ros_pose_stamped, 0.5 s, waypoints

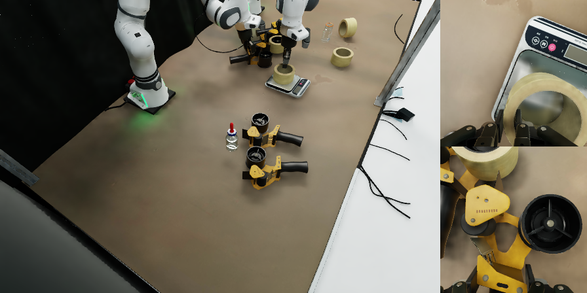R 269 -2 62, 14 21 -97, 83 -55 0, 59. L 496 -49 84, -1 0 -100, 35 -94 0, 19. Camera 851 -1134 867, -37 48 -80, 84 54 -6
right_pose: {position: {x: 0.2687, y: -0.0021, z: 0.0620}, orientation: {x: -0.874, y: -0.468, z: -0.113, w: 0.062}}
right_gripper: {position: 0.0592}
left_pose: {position: {x: 0.4961, y: -0.0489, z: 0.0842}, orientation: {x: 0.984, y: 0.177, z: -0.005, w: 0.000}}
left_gripper: {position: 0.0187}

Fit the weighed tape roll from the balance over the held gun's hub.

right_pose: {position: {x: 0.2685, y: -0.0023, z: 0.0604}, orientation: {x: -0.866, y: -0.461, z: -0.174, w: 0.092}}
right_gripper: {position: 0.0190}
left_pose: {position: {x: 0.4942, y: -0.0475, z: 0.1084}, orientation: {x: 0.984, y: 0.177, z: -0.002, w: 0.000}}
left_gripper: {position: 0.0005}
